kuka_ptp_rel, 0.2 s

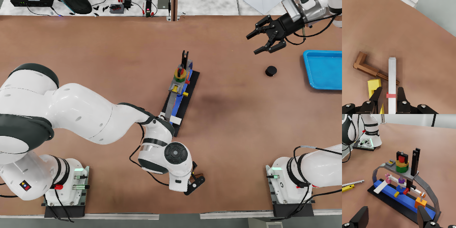R joints 16 -7 -13 -123 53 97 -117, 447 -284 401, -21 80 -57, 97 26 1, 69. L joints -44 25 -44 -133 23 157 39, -22 -29 83, -13 -14 -98, -60 80 -3, 24. Camera -88 36 1046, 36 0 -93, -1 -100 0

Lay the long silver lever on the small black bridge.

R: GRIP(69.7)
L: PTP_REL {A1 -2.20, A2 1.77, A3 2.44, A4 0.62, A5 2.23, A6 1.26, A7 -1.64}
L: GRIP(23.7)
